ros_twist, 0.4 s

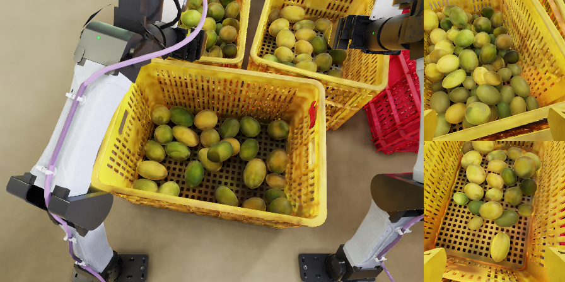R 504 -296 333, 67 -7 -74, -9 -100 0, 77. L 515 108 330, 74 -28 -61, -35 -94 0, 86. Camera 85 36 753, 36 -1 -93, 0 -100 0

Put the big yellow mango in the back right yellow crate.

finished: true
